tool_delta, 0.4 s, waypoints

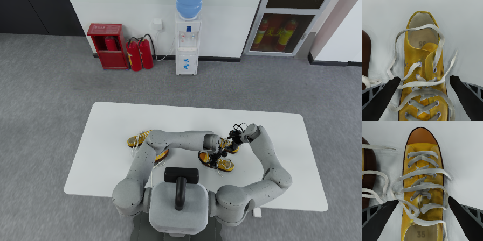R 331 1265 589, -44 88 16, 40 4 92, 82. L 262 1270 460, 33 94 -13, -35 0 -94, 81. Camera 1321, 1 86 52, 100 -2 0

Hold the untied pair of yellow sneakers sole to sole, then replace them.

R489500537496499500501 L495501534500500500501
